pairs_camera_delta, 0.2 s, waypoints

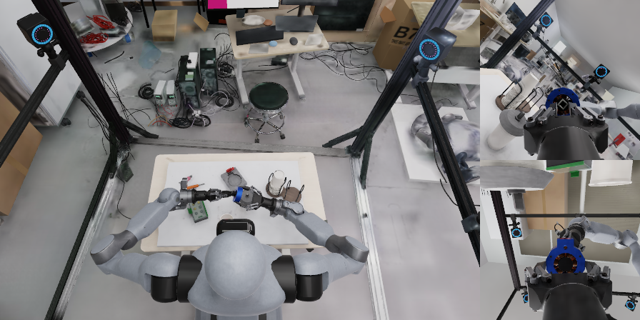R -12 165 1343, -94 -29 -16, -17 83 -53, 80. L -37 160 1342, 100 -6 7, 8 19 -98, 24. Camera 1459, 0 -54 -84

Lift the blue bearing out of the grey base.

R: position x=+0 y=+0 z=+0 rotation rx=+0.0 ry=+0.0 rz=-0.1 grip=-41 | L: position x=+1 y=-2 z=-2 rotation rx=+0.0 ry=+0.4 rz=+0.1 grip=-24
